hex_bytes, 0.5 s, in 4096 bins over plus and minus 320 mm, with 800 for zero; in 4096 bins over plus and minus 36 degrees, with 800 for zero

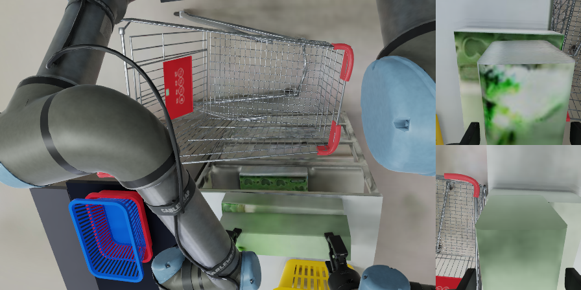R 131 709 -587, -22 97 -6, 15 -3 -99, 87. L -105 714 -622, 23 97 0, -15 3 99, 88. Camera 872, -21 89 -40, 97 23 0

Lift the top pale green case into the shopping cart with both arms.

8107FD84780080080000980F7FD846800800800000
